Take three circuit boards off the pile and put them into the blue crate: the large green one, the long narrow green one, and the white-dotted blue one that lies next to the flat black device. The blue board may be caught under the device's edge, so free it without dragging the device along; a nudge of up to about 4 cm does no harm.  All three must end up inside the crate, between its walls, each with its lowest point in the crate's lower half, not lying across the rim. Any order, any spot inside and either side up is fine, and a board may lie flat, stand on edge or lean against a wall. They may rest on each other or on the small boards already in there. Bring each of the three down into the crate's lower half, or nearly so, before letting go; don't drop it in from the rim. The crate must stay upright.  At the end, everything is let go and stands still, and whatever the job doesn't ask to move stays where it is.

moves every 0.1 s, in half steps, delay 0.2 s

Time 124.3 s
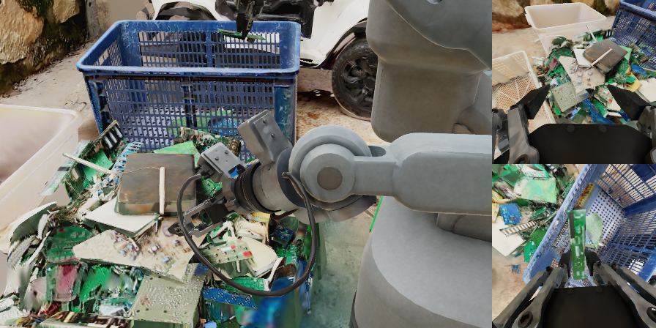C532 R498624602477597507451482585026e587493587 L482630418439561551561495579101e618578362

R510566544497502488490
R505568537498500490490
R504568531498498490490
R504570524499498492490
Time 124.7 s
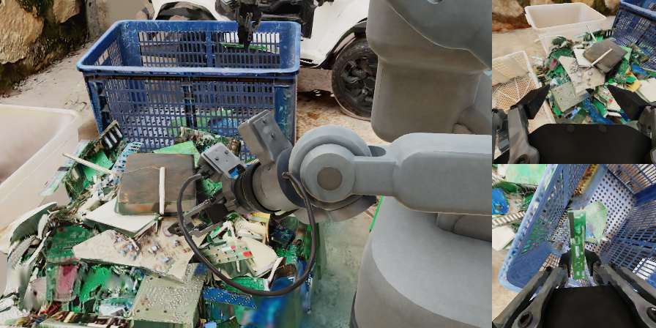C532 R500636611486599506450488586026e574498587 L482630418439561551561495579101e618578362

R502572521500500494490
R504572514497500493490
R502572510498498494490
R502572510498498496490
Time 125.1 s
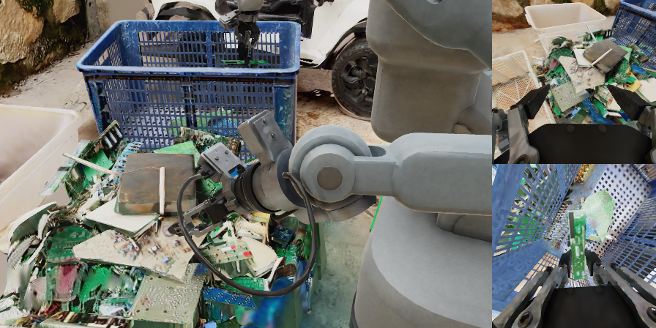C532 R501650615491600504449492586026e565508588 L482630418439561551561495579101e618578362

R502574506498498496490
R502574504
R501574502498498496490e482566503
R502574504e484570502
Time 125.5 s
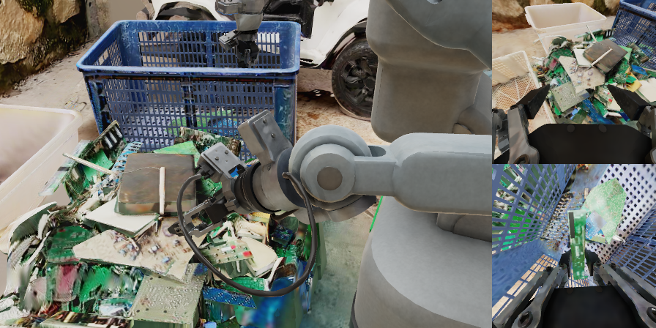C532 R501665616493600503448494585026e559520588 L482630418439561551561495579101e618578362

R501574502498498496490
R503574501
R500574500499498498490
R503574503500498496490
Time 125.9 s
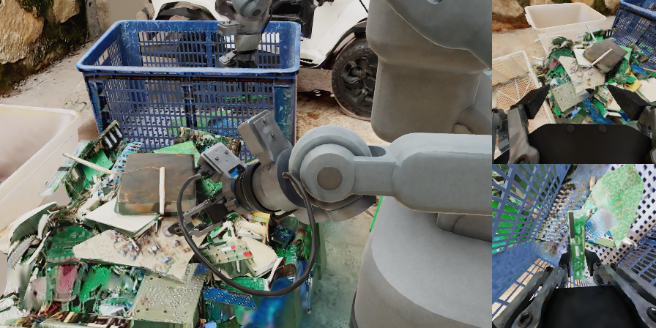C532 R501680616495600502446496584026e554532587 L482630418439561551561495579101e618578362

R503544501
R499538503e501544497
R497542503500498500490e503552497
R504546500
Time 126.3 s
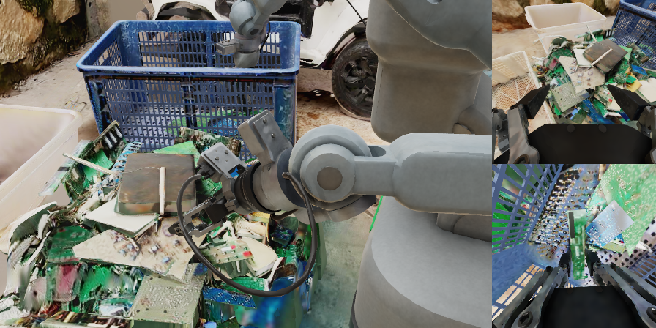C532 R500690616497600502444496583026e551544584 L482630418439561551561495579101e618578362

R503538501499498498490
R498528501
R501524502
R501520502
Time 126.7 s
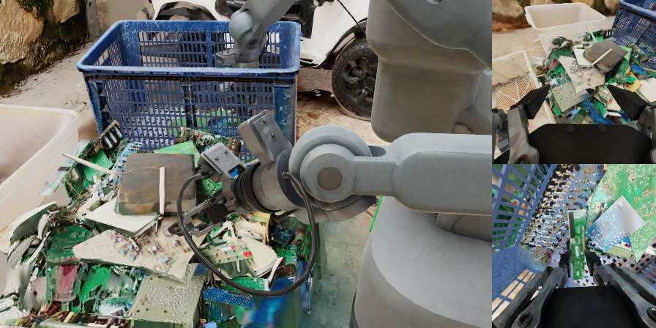C532 R501698616498600502444498583026e551551583 L482630418439561551561495579101e618578362

R500516500
R499512498497500499525
R499512498497500499525
R498514501500500500521
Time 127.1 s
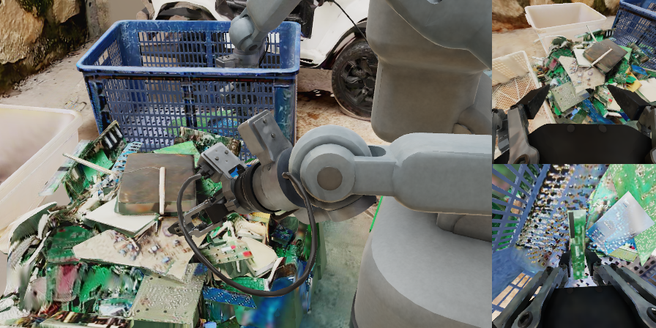C532 R502701617499600501444498583028e550555581 L482630418439561551561495579101e618578362

R500514500500500500507
R501510497
R501504497
hold
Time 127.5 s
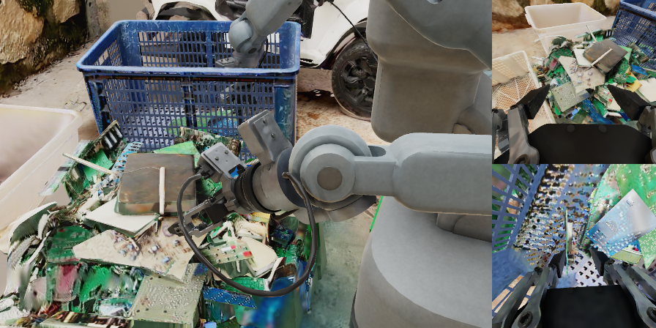C532 R501703617499600501444498583049e550558581 L482630418439561551561495579101e618578362

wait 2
R496472500501502502500
R493442503500506506500
R488406512502510510500
R489390509503512512500
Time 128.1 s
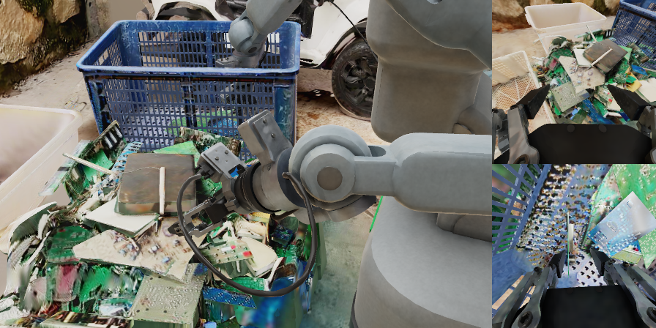C532 R500698617496600501446497584050e552551583 L482630418439561551561495579101e618578362

R484382502502512514500e569400547
R486382502501512513500e580414542
R480382498500514515500
R475380497500512515500
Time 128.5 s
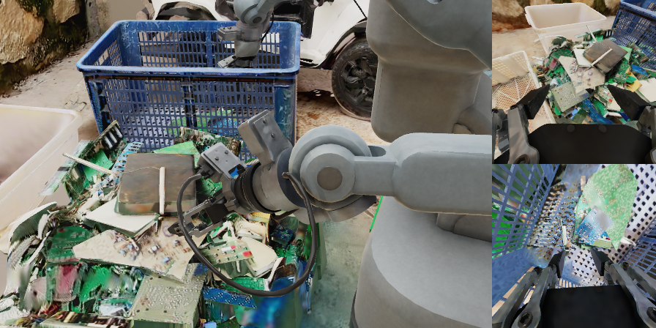C532 R499675620489599505455491589050e563532591 L482630418439561551561495579101e618578362

R480380500502512514500
R483380505502512514500
R484382504502512514500
R483382507504512514500
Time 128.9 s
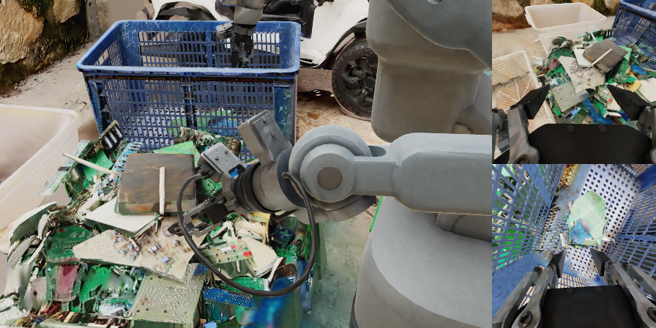C532 R494651621479597507465485592050e578519595 L482630418439561551561495579101e618578362

R486396504501510513500
R486410504500510511500
R495452504500506506500
R498484501
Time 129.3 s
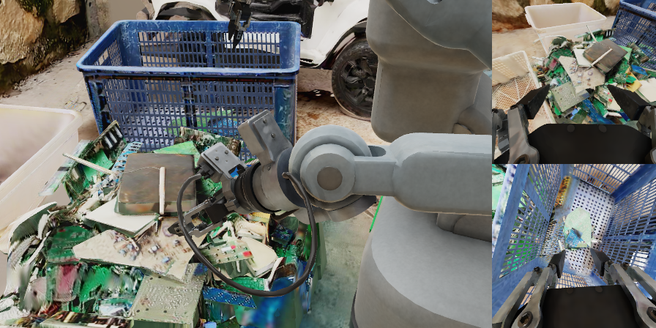C532 R492629622472595511474482595050e589512596 L482630418439561551561495579101e618578362

R504502500e497492497
Re494492496
hold
hold
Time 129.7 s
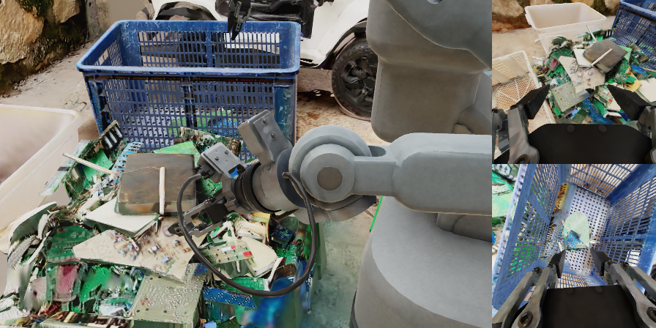C532 R491627622470595511475481595050e591510596 L482630418439561551561495579101e618578362

hold
hold
hold
hold
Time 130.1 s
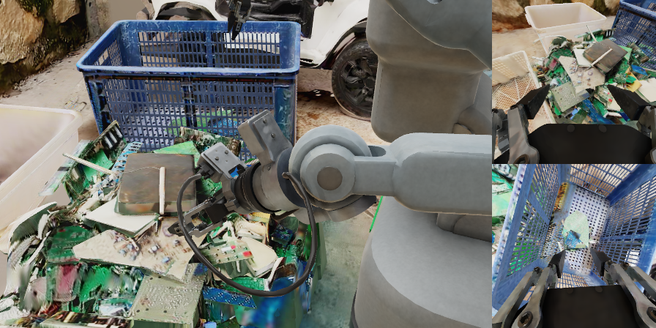C532 R491627622470595511474481595050e591510595 L482630418439561551561495579101e618578362

hold
hold
hold
hold
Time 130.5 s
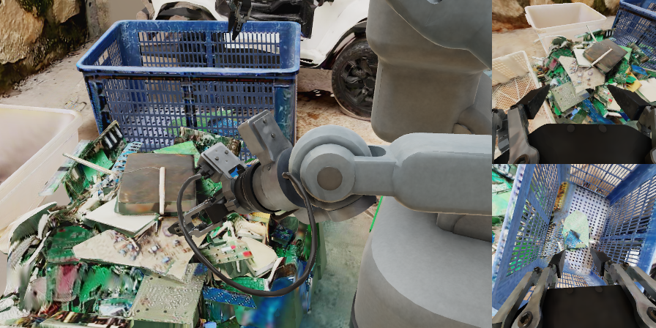C532 R492627623470595511475481595050e591510595 L482630418439561551561495579101e618578362

hold
hold
hold
hold
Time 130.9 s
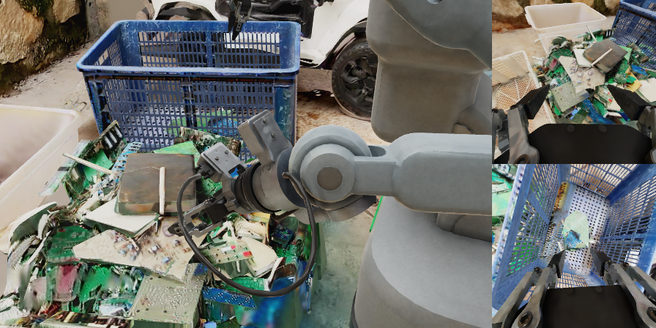C532 R492627623470595511475481595050e591510595 L482630418439561551561495579101e618578362

done
